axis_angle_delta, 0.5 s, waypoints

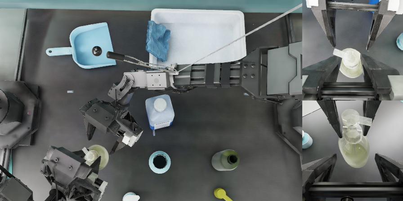R -90 144 91, -68 43 -59, 54 84 -1, 64. L -124 159 122, 64 -31 -70, -45 -90 -1, 30. Camera -160 5 803, 26 1 -97, 2 -100 -1

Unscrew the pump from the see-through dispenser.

right position: 0.0 0.0 0.0; rotation: -0.98 -0.19 0.01 0.1; gripper: 6.5
left position: 0.1 0.1 -0.3; rotation: 0.04 -0.01 -1.00 17.2; gripper: 1.4
